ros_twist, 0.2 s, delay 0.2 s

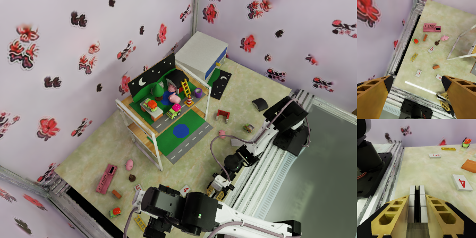R 134 183 21, 5 91 -42, 100 -6 -1, 26. L 251 395 271, 47 17 -86, 35 -94 0, 93. Camera 119 448 1024, 31 -42 -86, -81 -59 0

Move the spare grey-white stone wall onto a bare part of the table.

right_twist: {linear: {x: 0.095, y: -0.132, z: 0.075}, angular: {x: 0.23, y: -0.14, z: -0.01}}
right_gripper: {position: 0.016}
left_twist: {linear: {x: 0.000, y: 0.000, z: 0.000}, angular: {x: 0.00, y: 0.00, z: 0.00}}
left_gripper: {position: 0.093}
